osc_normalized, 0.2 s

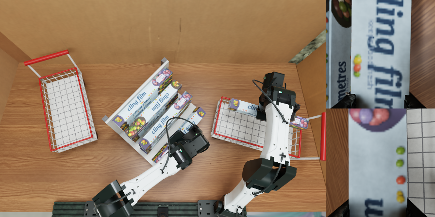R 392 -445 190, 1 -45 -90, -94 30 -16, 37. L 308 -74 121, 54 -1 -84, -61 -69 -38, 37. Camera 151 2 988, 32 0 -95, -1 -100 0

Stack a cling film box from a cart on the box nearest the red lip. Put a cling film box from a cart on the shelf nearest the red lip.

[0.000, 0.000, 0.000, 0.000, 0.000, 0.000, 1.00, 0.022, 0.005, -0.049, 0.001, -0.010, -0.010, 1.00]
